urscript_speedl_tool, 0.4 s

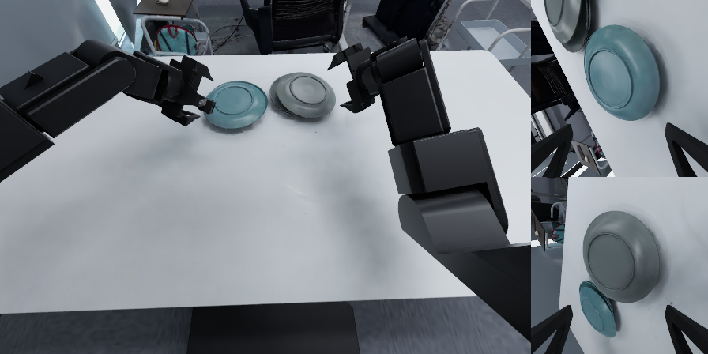R 183 396 494, -38 75 55, 43 67 -61, 90. L -155 397 456, 39 74 54, -42 67 -61, 89. Base. Camera 518, 0 86 50, 100 0 0

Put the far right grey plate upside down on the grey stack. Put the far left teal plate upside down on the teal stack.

speedl(in_tool([0.000, 0.000, 0.000, 0.00, 0.00, 0.00]), a=5) # right
rq_move(26) # right
speedl(in_tool([0.000, 0.000, 0.000, 0.00, 0.00, 0.00]), a=5) # left
rq_move(26) # left
set_base([0.051, 0.000, 0.000])
